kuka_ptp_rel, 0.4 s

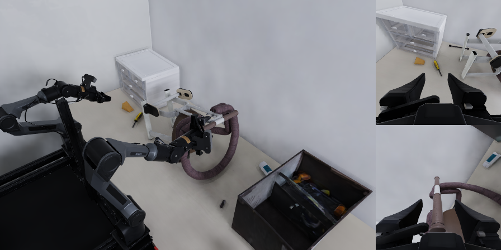R joints -3 73 -33 -16 -32 89, 388 -236 295, 97 21 -10, -4 -25 -97, 74. L joints 6 27 -22 0 34 -5, 198 328 228, 81 14 -56, 22 -97 8, 51. Camera -182 -852 953, 48 63 -61, 79 -61 0

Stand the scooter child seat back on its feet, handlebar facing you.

R: PTP_REL {A1 0.13, A2 -0.17, A3 -0.01, A4 0.17, A5 0.18, A6 -0.11}
R: GRIP(73.9)
L: GRIP(51.6)
